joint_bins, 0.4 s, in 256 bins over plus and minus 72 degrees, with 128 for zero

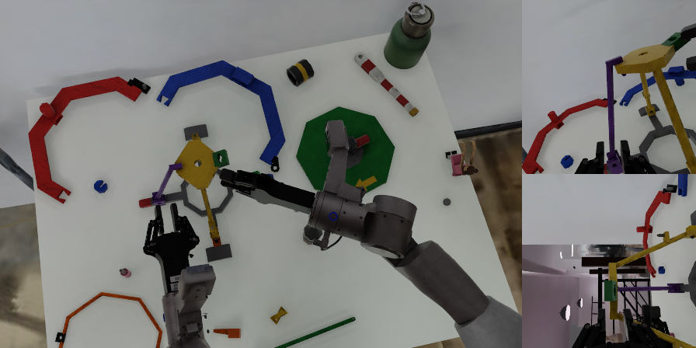R joints 1 27 -26 -106 112 29 -4, 415 30 163, 49 87 0, 0 0 -100, 21. L joints 6 35 56 -107 -4 2 59, 405 144 85, 100 0 0, 0 -94 -33, 19. Camera 156 33 960, 31 -6 -95, -21 -98 0

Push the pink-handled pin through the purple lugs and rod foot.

128 128 128 128 128 128 128 81 128 129 128 125 128 130 128 72
